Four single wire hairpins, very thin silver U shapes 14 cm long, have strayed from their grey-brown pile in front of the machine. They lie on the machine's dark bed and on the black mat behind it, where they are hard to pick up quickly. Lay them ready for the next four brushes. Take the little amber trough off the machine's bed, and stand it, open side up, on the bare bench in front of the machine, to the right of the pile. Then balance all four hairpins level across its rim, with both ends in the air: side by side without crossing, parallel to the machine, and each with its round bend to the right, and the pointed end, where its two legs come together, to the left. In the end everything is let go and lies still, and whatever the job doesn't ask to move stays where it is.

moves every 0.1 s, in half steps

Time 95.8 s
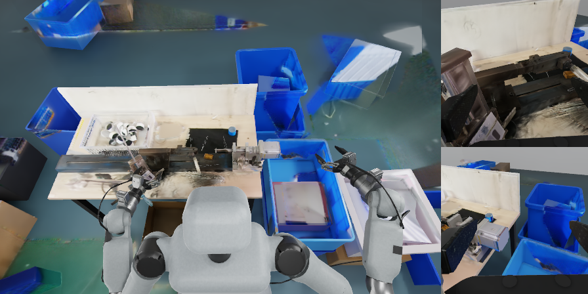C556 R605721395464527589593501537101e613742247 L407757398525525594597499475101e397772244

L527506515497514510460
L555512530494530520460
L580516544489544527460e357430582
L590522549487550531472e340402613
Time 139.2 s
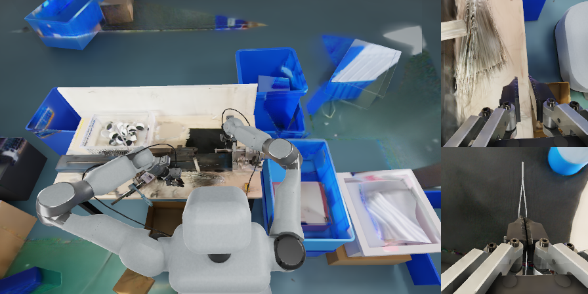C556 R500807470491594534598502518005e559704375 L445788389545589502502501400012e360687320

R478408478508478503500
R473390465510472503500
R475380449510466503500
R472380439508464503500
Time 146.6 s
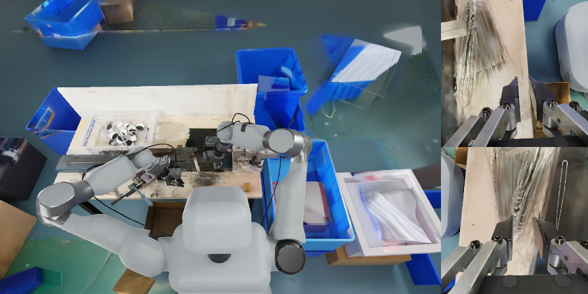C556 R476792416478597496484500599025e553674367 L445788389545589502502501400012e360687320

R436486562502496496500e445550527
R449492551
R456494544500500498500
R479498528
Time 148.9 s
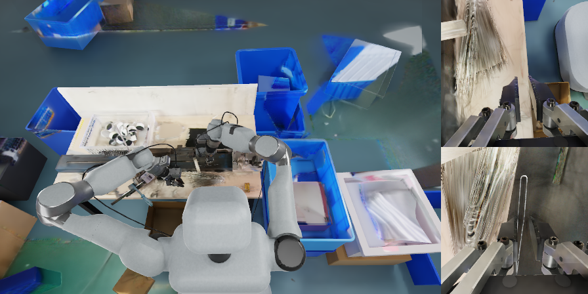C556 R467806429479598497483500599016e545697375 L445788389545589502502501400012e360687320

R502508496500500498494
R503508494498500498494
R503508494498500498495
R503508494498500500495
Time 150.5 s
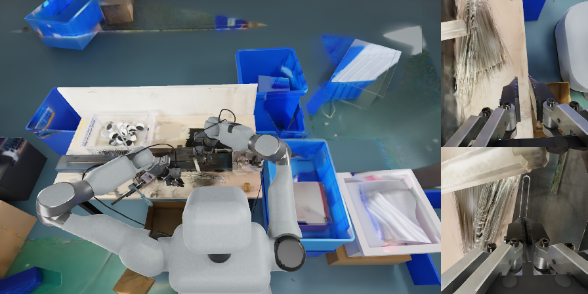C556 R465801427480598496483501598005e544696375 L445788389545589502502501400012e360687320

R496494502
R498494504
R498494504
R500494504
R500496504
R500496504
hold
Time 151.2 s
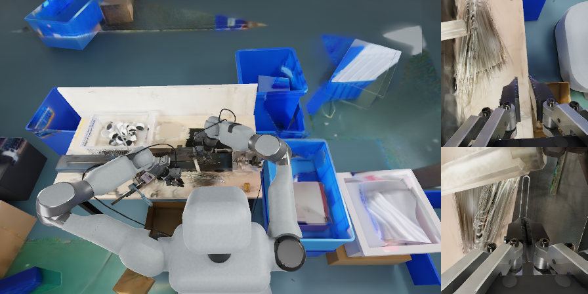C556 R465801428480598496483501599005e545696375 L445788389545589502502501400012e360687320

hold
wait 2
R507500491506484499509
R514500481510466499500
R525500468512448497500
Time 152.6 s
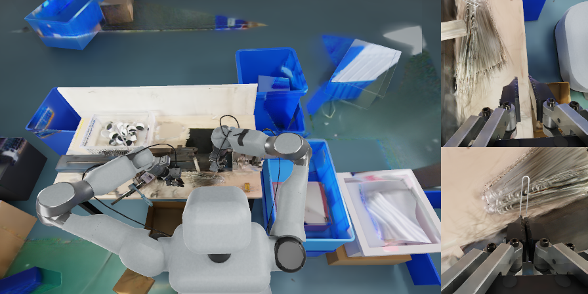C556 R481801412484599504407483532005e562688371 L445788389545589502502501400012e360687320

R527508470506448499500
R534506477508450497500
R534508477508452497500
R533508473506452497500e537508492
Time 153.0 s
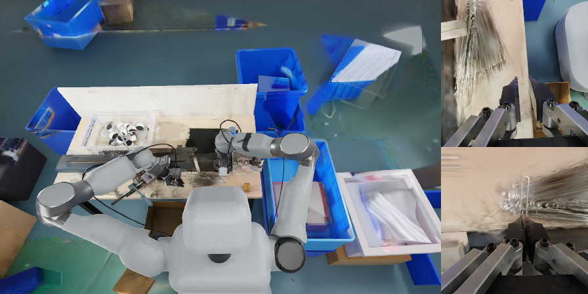C556 R488802408485599505401485495005e567686369 L445788389545589502502501400012e360687320

R535508473506452497500e539512492
R529508473504450498500
R529508473504448496500
R530506477504452496500
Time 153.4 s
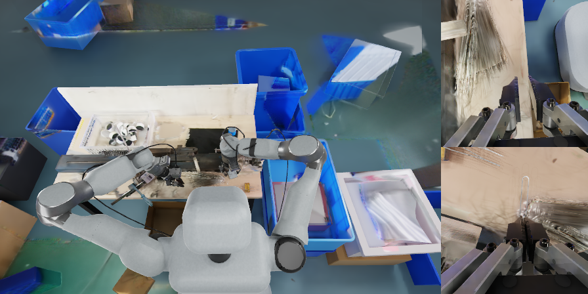C556 R496803404486599505410489459005e573686367 L445788389545589502502501400012e360687320

R527504474502454496500
R522506478502462496500e487452489
R524504482502466496500
R529502489503470494500
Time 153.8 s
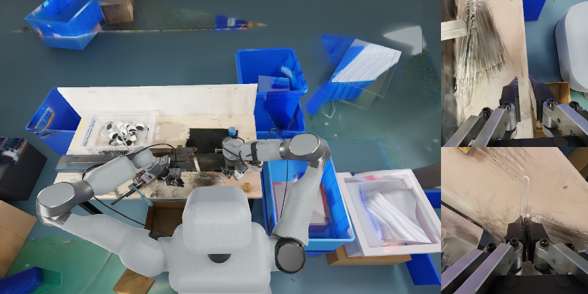C556 R500804401486599504425492435005e572680365 L445788389545589502502501400012e360687320

R529504489501474494500e469448489
R525504488501472494500e467456491
R527504491501472494500
R525504490501470492500
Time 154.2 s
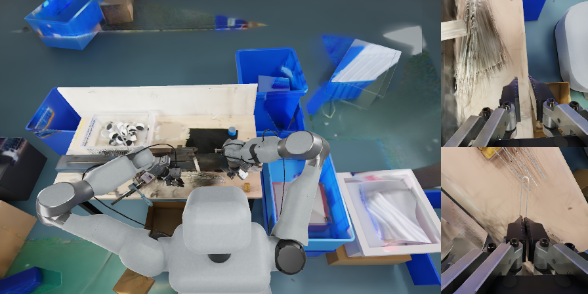C556 R505804399489599503440496420005e568672363 L445788389545589502502501400012e360687320

R523504488499468492500e475472493
R525504488499466492500e465466493
R529504493499466490500
R529504493497466490500
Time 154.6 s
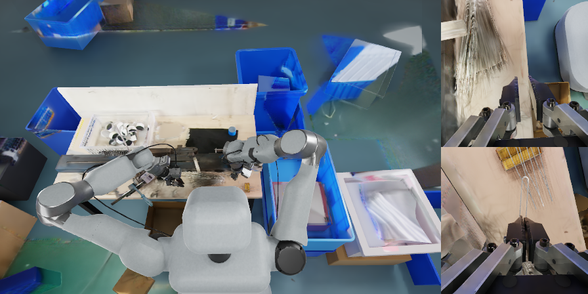C556 R510805398495600500462498407005e562667362 L445788389545589502502501400012e360687320

R523504492497466490500e452470493
R522504496497468490500e440466492
R528502501499468486500
R526502503497470486500
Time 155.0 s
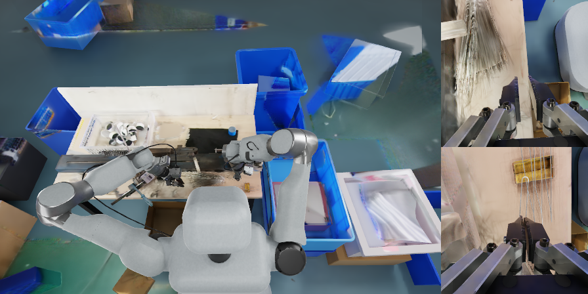C556 R515805398504600498486499401005e553663361 L445788389545589502502501400012e360687320

R520504500495470485500
R518504504497474486500
R516504504497476486500
R510502501499486492500
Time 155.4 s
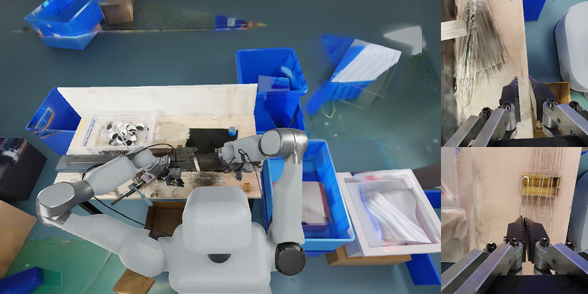C556 R518806398513599498505498400005e546662362 L445788389545589502502501400012e360687320

R506500501e508504503
R504500498e516506504
R501504494
R501504494
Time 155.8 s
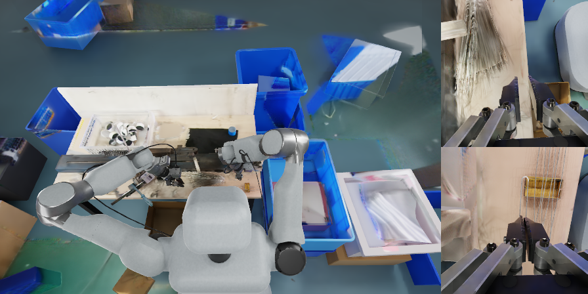C556 R518805399514599499505498400005e547663362 L445788389545589502502501400012e360687320

R503504494
R502502496
hold
hold
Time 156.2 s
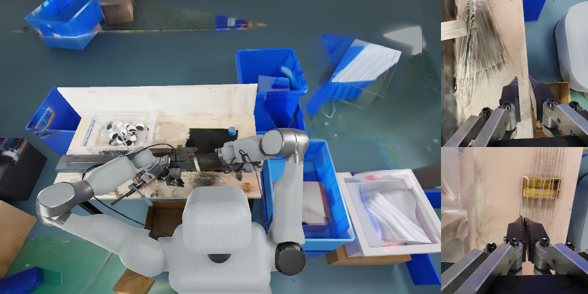C556 R518806399514599498505498400005e548663362 L445788389545589502502501400012e360687320

hold
R524506496500502496500
R543512494501502494500
R537510496
R526512497500502496500
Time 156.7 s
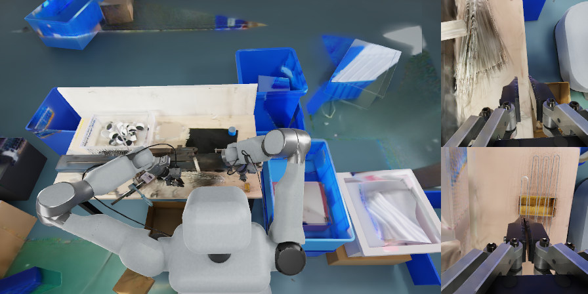C556 R524807398517599498504498400005e549663362 L445788389545589502502501400012e360687320

R524514498
R526514497500502496500e515512508
R522512498
R508508499
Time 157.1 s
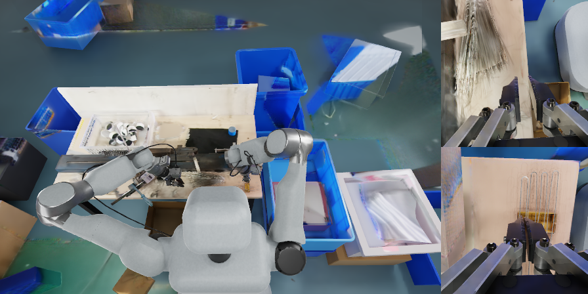C556 R529810397519598498502498400005e551665363 L445788389545589502502501400012e360687320

R504506498500500498500
R506508501
R508512501
R510512501
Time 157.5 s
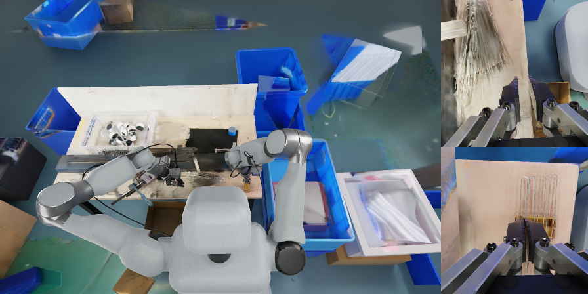C556 R531812396520598498502497400005e551666364 L445788389545589502502501400012e360687320

R506510503
R502508502
R498506502
R498502504
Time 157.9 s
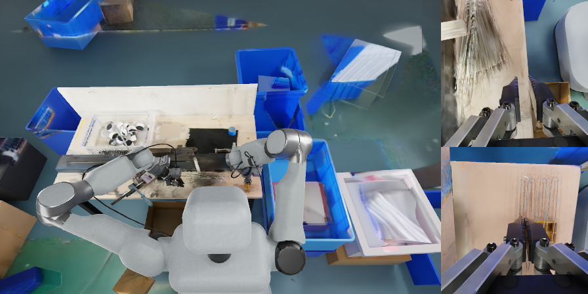C556 R531813396520598498502497400005e552667364 L445788389545589502502501400012e360687320

R498500504
R498500504
R498500504
R498500504
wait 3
R500500502
hold
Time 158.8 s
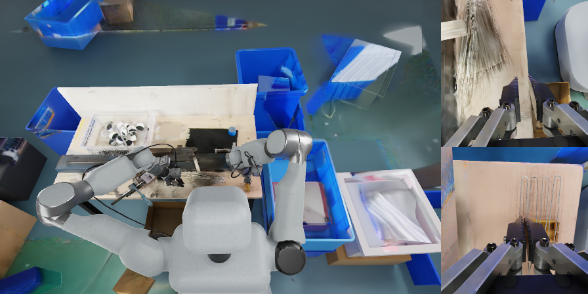C556 R531813397520598498502498400005e552667364 L445788389545589502502501400012e360687320

hold
hold
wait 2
R500500500498500498514
hold
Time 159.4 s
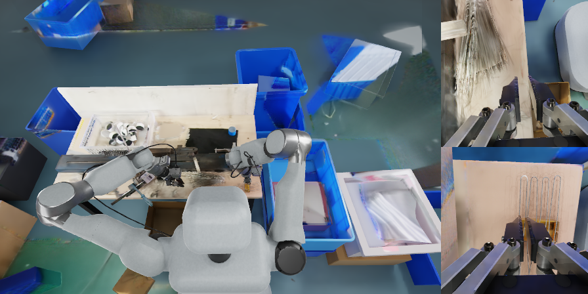C556 R531813397520598498503497400012e551667364 L445788389545589502502501400012e360687320

hold
R502498500500500500495
R502498500500500500495
R500500500500500500495
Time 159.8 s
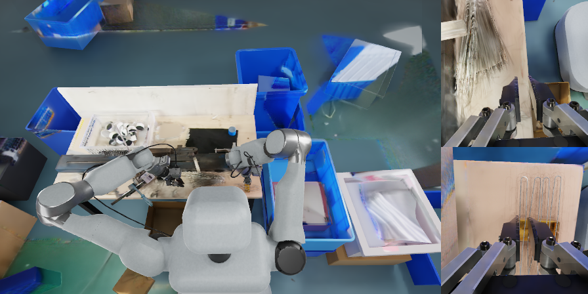C556 R531813397520598498503497400013e551667364 L445788389545589502502501400012e360687320

R500500500500500500495
hold
hold
hold
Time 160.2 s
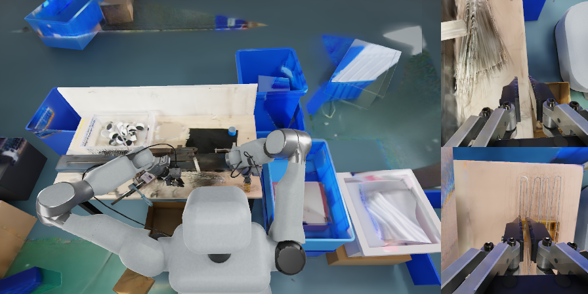C556 R531813397520598498503497400009e551667364 L445788389545589502502501400012e360687320

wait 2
R500494500
R500490500
R500478500
R500470500
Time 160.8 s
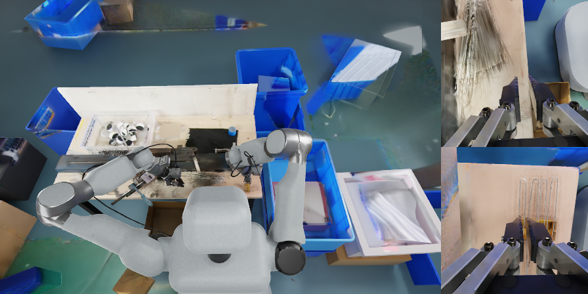C556 R531810397520598498503497400009e553665363 L445788389545589502502501400012e360687320

R476454502500500518500
R452442499500500536500
R442434500501500534500
R434434498499500528500
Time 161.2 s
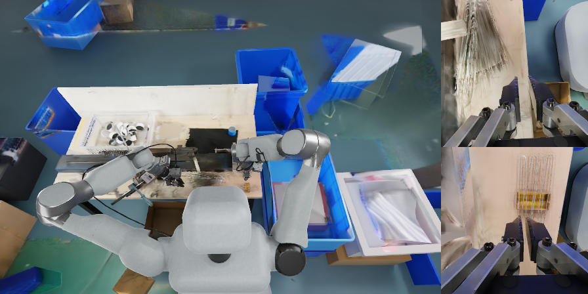C556 R523799397501600497503497400009e562659357 L445788389545589502502501400012e360687320

R442450498500500520500
R460464500501500512500
R478484496499498506500
R490494499
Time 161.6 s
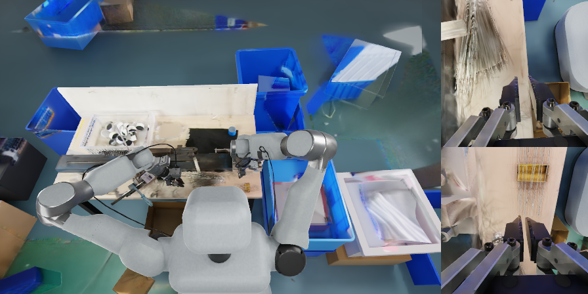C556 R517794397493600497503498400009e565656354 L445788389545589502502501400012e360687320

hold
hold
hold
hold
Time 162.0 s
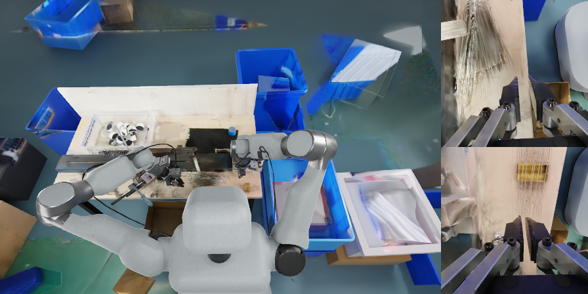C556 R517794397493600497503498400009e565656354 L445788389545589502502501400012e360687320

hold
hold
hold
hold
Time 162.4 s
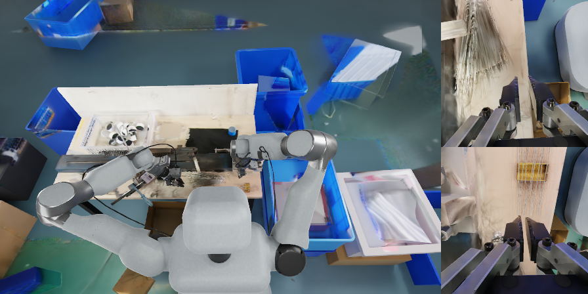C556 R516794397493600497503498400009e565656354 L445788389545589502502501400012e360687320

hold
hold
hold
hold
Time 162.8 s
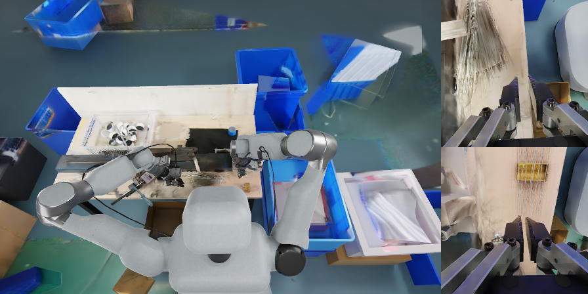C556 R516794397493600497503498400009e565656354 L445788389545589502502501400012e360687320

done
